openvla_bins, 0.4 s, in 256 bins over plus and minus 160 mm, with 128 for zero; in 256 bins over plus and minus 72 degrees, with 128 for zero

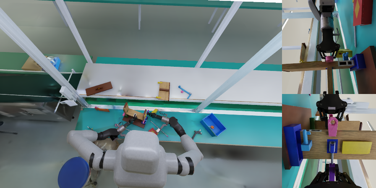R 72 192 1150, -94 -31 16, 1 -48 -88, 12. L -50 231 1128, 78 -54 31, -1 48 88, 20. Camera 1196, 2 -49 -87

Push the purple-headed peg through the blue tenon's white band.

127 131 126 128 128 128 0 128 128 128 128 128 128 73
